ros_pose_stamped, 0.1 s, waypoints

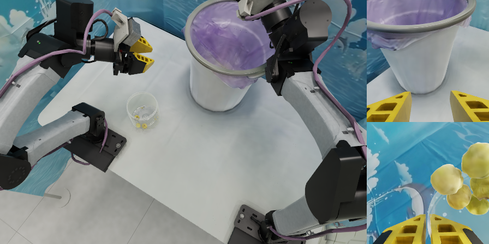R 406 35 442, 54 78 33, 27 -53 80, 3. L 206 198 278, 58 -73 -37, -78 -62 -1, 37. Camera -99 -69 758, 35 18 -92, 49 -87 1
right_pose: {position: {x: 0.4057, y: 0.0353, z: 0.4416}, orientation: {x: 0.318, y: 0.484, z: 0.815, w: 0.021}}
right_gripper: {position: 0.0032}
left_pose: {position: {x: 0.2062, y: 0.1975, z: 0.2782}, orientation: {x: 0.745, y: -0.363, z: 0.506, w: 0.241}}
left_gripper: {position: 0.0365}

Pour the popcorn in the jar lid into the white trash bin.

right_pose: {position: {x: 0.4122, y: 0.0346, z: 0.4431}, orientation: {x: 0.255, y: 0.539, z: 0.793, w: 0.123}}
right_gripper: {position: 0.0000}
left_pose: {position: {x: 0.2053, y: 0.1968, z: 0.2778}, orientation: {x: 0.746, y: -0.362, z: 0.504, w: 0.243}}
left_gripper: {position: 0.0367}
